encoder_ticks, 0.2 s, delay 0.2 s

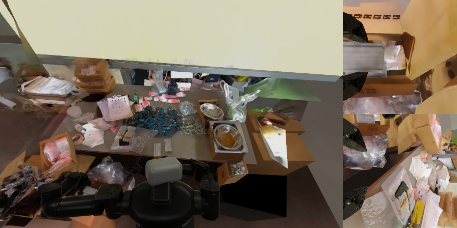R joints -44 -12 76 -120 -69 44 -49, 310 249 152, 48 71 -52, 83 -56 0, 73. L joints -61 97 -110 -89 157 8 43, 155 657 -59, -13 24 -96, 94 -29 -20, 57. Camera -102 -27 1261, 64 -2 -77, 0 -100 2
1545,1908,2912,680,1260,2554,1489,73,1352,3153,800,1032,3837,2143,2543,57

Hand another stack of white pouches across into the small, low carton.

1545,1908,2912,680,1260,2554,1489,73,1434,2947,704,1249,3940,2113,2391,44
